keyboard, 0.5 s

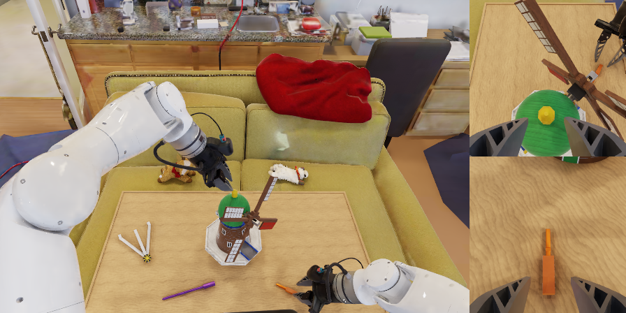R 211 921 411, -56 77 31, 48 -1 88, 36. L -7 629 577, 53 85 1, 1 0 -100, 29. Camera 979, 1 68 74, 100 -2 0

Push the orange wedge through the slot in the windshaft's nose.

R> a6 f12 w4
